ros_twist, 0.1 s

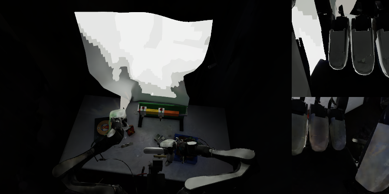R 207 -76 124, -65 66 -38, -76 -52 40, 55, tips 43 111 71, 46 31 79, 26 76 7, 41 75 -8, 54 72 -21. L 390 146 283, 21 -71 -67, 96 28 0, 26, tips 47 -96 66, 45 -44 70, 25 -71 7, 30 -78 -18, 50 -69 -22. Camera -93 22 1288, 56 0 -83, -2 -100 -2

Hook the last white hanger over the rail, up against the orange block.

right_twist: {linear: {x: 0.060, y: -0.030, z: -0.038}, angular: {x: -0.37, y: -0.54, z: 0.24}}
right_gripper: {position: 0.052}
right_thumb: {thumb_x: 0.000, thumb_y: 0.000, thumb_z: 0.000}
right_index: {index_x: 0.000, index_y: 0.000, index_z: 0.000}
right_middle: {middle_x: 0.000, middle_y: 0.000, middle_z: 0.000}
right_ring: {ring_x: 0.000, ring_y: 0.000, ring_z: 0.000}
right_little: {little_x: 0.000, little_y: 0.000, little_z: 0.000}
left_twist: {linear: {x: 0.000, y: 0.000, z: 0.000}, angular: {x: 0.00, y: 0.00, z: 0.00}}
left_gripper: {position: 0.032}
left_thumb: {thumb_x: 0.000, thumb_y: 0.000, thumb_z: 0.000}
left_index: {index_x: 0.000, index_y: 0.000, index_z: 0.000}
left_middle: {middle_x: 0.000, middle_y: 0.000, middle_z: 0.000}
left_ring: {ring_x: 0.000, ring_y: 0.000, ring_z: 0.000}
left_little: {little_x: 0.000, little_y: 0.000, little_z: 0.000}
